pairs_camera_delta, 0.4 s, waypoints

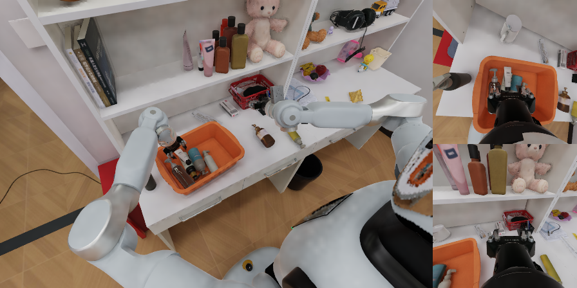R 187 -207 954, -19 -36 91, 97 -22 11, 65. L -167 43 935, 13 36 93, 71 -68 17, 56. Camera 895, 0 -61 -79

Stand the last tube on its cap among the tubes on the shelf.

R: position x=+0 y=-1 z=-1 rotation rx=+0.2 ry=+0.0 rz=+0.0 grip=+1 | L: position x=+9 y=+26 z=+64 rotation rx=-0.5 ry=+1.1 rz=-0.3 grip=+1
